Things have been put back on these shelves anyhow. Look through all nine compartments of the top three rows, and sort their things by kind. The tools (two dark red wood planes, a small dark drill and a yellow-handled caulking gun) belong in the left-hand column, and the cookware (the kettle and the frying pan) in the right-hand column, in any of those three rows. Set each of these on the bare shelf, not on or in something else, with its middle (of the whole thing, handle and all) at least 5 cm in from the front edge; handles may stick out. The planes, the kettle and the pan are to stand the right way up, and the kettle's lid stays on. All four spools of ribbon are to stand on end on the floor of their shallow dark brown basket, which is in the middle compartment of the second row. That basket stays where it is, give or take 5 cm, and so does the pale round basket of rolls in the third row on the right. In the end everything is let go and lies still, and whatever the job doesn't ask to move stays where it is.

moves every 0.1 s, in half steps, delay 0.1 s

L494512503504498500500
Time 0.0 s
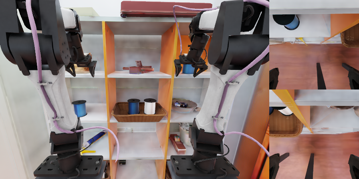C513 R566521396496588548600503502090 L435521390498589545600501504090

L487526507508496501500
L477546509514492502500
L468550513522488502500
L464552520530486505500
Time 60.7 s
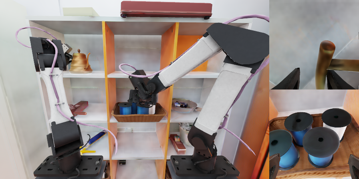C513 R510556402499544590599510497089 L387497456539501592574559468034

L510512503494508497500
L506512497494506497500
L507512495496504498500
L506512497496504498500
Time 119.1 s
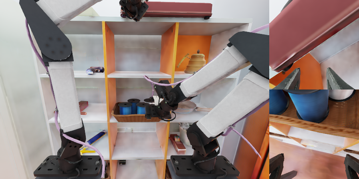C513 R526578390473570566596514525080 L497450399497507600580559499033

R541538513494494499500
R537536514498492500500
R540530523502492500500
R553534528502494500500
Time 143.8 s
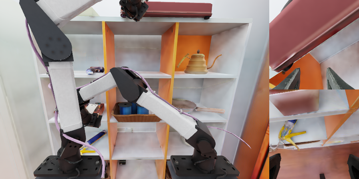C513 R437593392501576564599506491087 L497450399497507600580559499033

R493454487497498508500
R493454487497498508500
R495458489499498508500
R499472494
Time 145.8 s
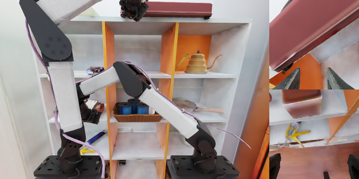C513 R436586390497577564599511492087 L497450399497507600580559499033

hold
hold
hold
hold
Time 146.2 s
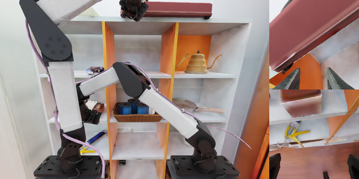C513 R436587390497577564599511491087 L497450399497507600580559499033

hold
hold
hold
hold
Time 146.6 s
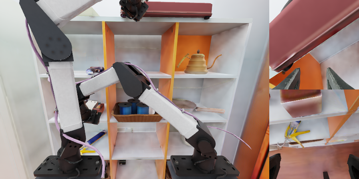C513 R436587390497577564599511491087 L497450399497507600580559499033

hold
hold
hold
hold
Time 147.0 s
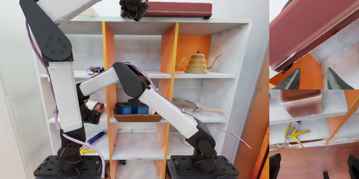C513 R436587390497577564599511491087 L497450399497507600580559499033

hold
hold
hold
hold
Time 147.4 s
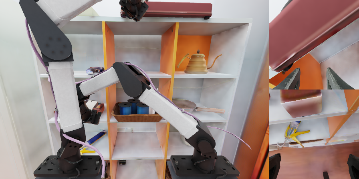C513 R436587390497577564599511491087 L497450399497507600580559499033

done
